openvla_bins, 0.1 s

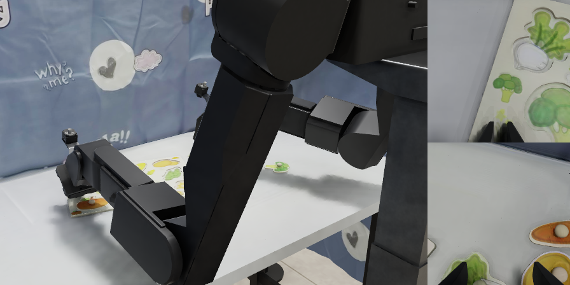R -31 -19 1301, -58 52 63, 56 -30 77, 46. L -302 107 1068, -41 47 78, 80 -23 55, 9. Camera 510, 0 -93 -37

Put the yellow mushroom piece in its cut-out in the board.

137 126 135 128 137 131 121 128 128 128 128 128 128 26
